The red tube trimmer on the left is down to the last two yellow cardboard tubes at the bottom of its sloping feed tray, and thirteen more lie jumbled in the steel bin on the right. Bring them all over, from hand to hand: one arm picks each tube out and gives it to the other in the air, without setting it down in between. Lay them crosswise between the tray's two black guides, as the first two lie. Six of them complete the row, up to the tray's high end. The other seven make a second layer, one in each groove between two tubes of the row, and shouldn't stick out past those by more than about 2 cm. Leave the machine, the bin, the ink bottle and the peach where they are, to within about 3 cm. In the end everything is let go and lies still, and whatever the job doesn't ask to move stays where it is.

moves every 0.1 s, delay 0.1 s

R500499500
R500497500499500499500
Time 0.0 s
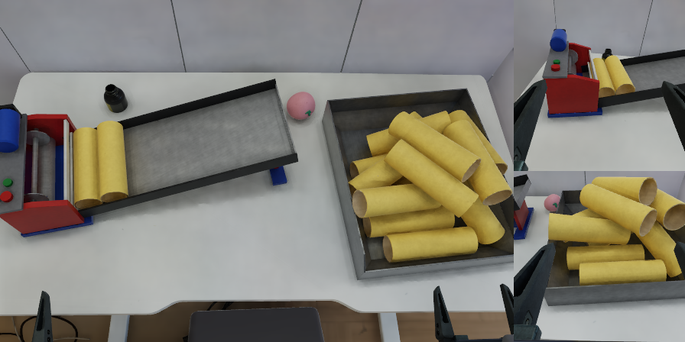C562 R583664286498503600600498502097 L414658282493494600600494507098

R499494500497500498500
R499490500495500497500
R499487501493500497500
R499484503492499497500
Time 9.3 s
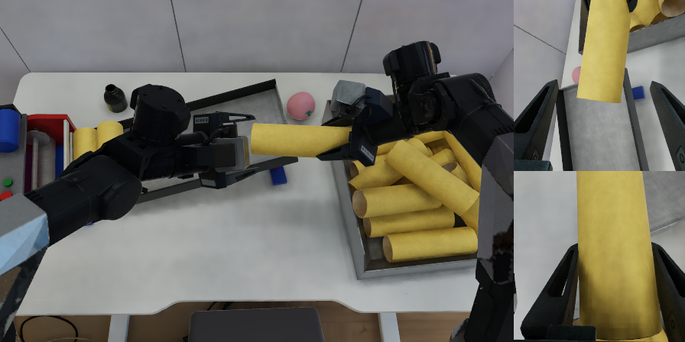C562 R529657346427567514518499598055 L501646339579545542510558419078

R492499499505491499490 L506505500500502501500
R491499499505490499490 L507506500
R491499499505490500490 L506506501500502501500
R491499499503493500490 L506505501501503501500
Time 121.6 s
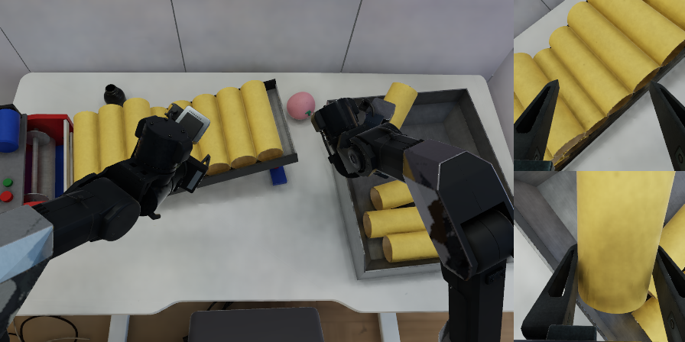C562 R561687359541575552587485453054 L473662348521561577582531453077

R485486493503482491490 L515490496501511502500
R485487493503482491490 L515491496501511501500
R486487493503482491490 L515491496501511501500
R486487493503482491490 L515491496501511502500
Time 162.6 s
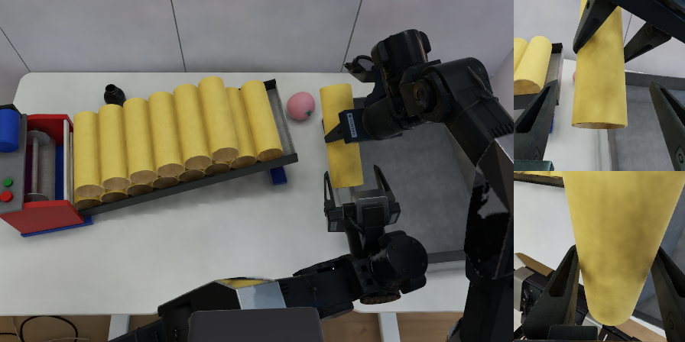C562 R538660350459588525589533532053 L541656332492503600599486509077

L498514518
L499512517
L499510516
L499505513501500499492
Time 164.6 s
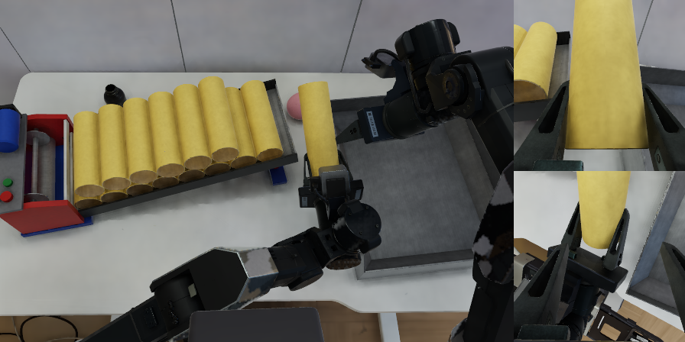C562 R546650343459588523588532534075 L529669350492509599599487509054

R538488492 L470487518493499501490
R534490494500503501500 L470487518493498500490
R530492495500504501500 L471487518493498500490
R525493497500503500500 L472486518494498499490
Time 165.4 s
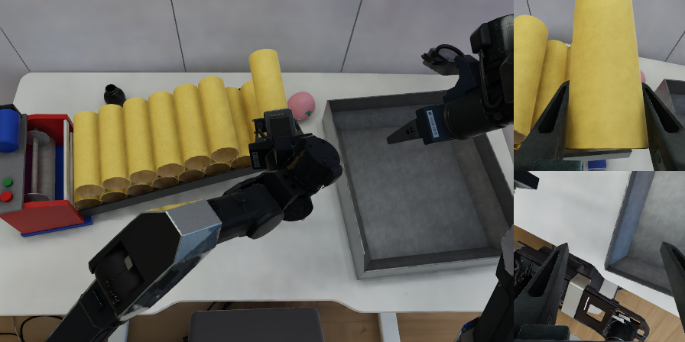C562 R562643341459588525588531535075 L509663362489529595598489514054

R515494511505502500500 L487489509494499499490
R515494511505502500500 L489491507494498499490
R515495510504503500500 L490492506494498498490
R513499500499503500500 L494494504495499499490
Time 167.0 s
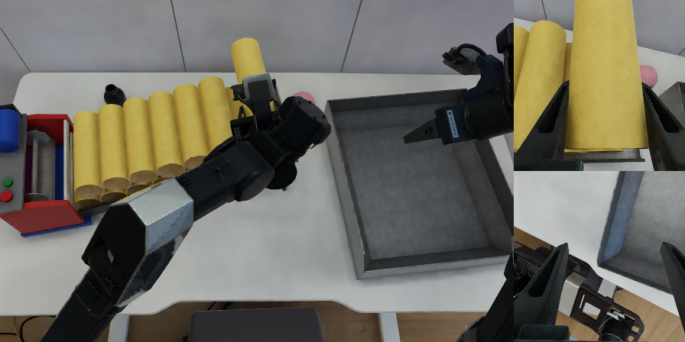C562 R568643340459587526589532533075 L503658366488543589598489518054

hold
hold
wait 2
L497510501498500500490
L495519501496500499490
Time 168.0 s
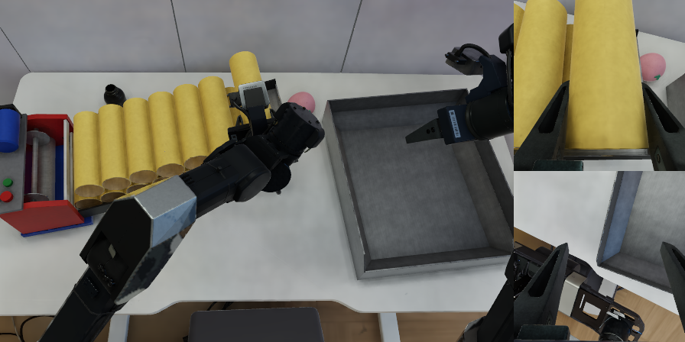C562 R568643340459587526589532532075 L502667366489548587597488519054

L501522500
L501516499
L501508500500500500514
L500504500500500500507
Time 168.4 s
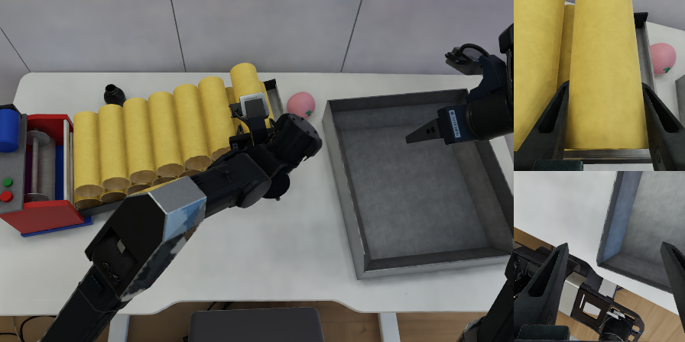C562 R568643340459587526589532532075 L502674367489549586598489519055

hold
hold
L499492496
L499482493
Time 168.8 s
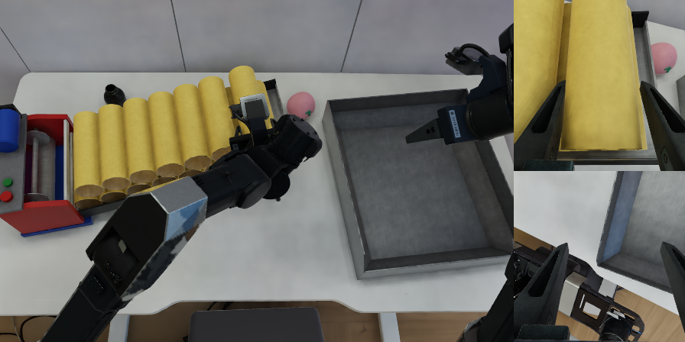C562 R568643340459587526589532532075 L502675367488549586597489519061

L498473489
L500466488
L498467487501501499517
L495471486500500499517
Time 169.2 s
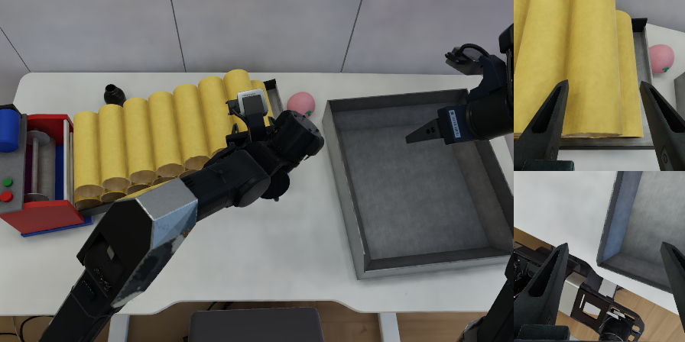C562 R568643340459587526589532532075 L500667363488550586598490520065

L494476486500500500509
L494478487
L495482489
L495485490
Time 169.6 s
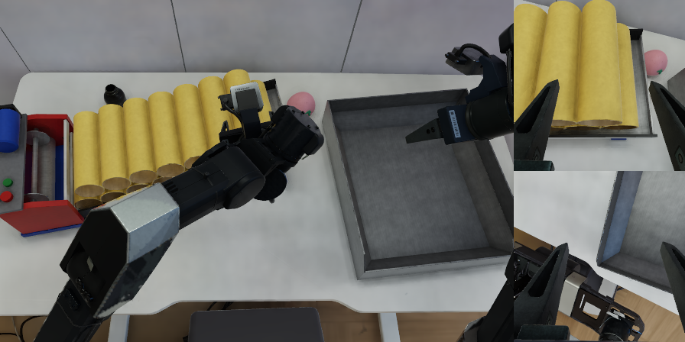C562 R568643340459587526589532532075 L498657358488549586597489520077

L496490492
L496492492
L496493493
L497494494
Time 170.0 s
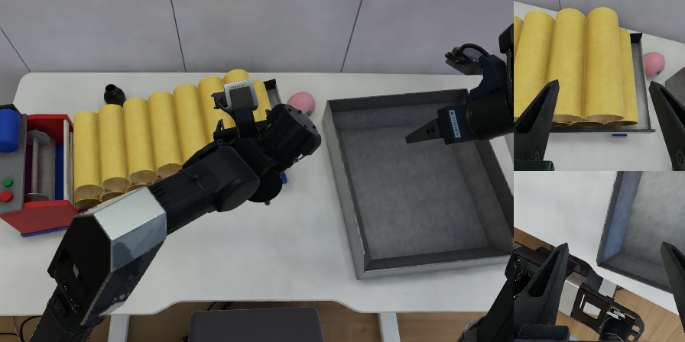C562 R568643340459587526589532532075 L496653356488549586597489520077

L497495495
L497496495
L497495494
L498495494
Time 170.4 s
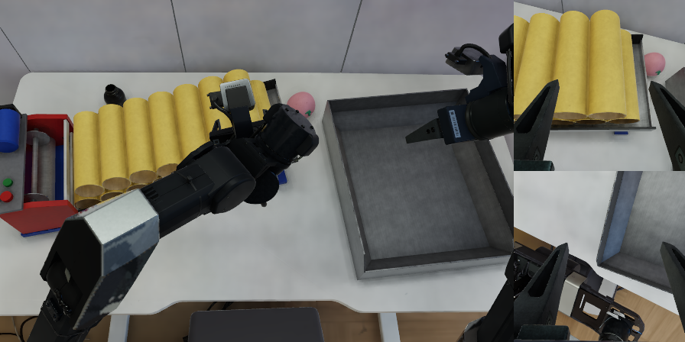C562 R568643340459587526589532532075 L495651354488549586597489520077

L499497496
L500499498
hold
hold
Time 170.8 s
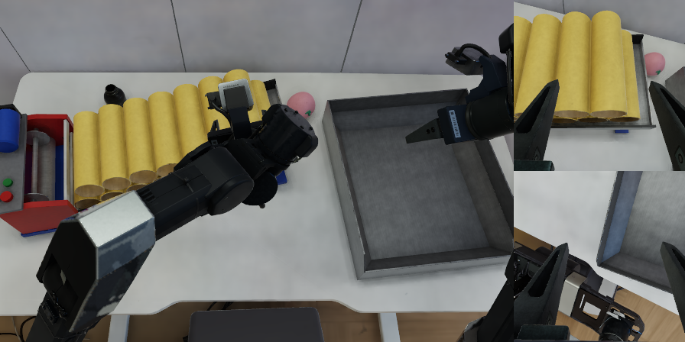C562 R568643340459587526589532532075 L495650353488549586597489520077

hold
hold
hold
hold
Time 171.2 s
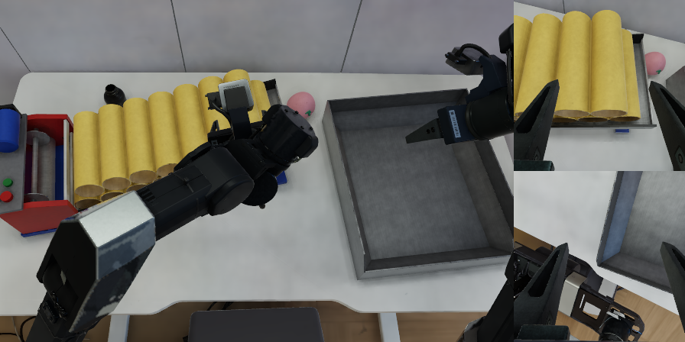C562 R568643340459587526589532532075 L495650353488549586597489520077

hold
hold
hold
hold
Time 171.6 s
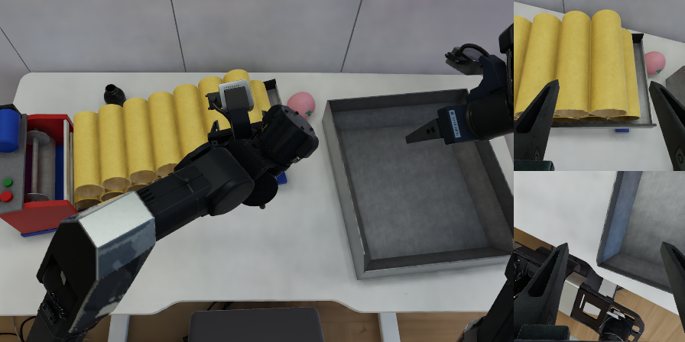C562 R568643340459587526589532532075 L495650353488549586597489520077

hold
hold
hold
hold
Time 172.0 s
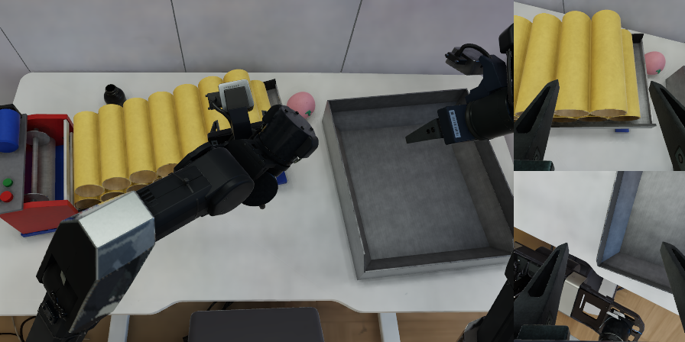C562 R568643340459587526589532532075 L495650353488549586597489520077

done
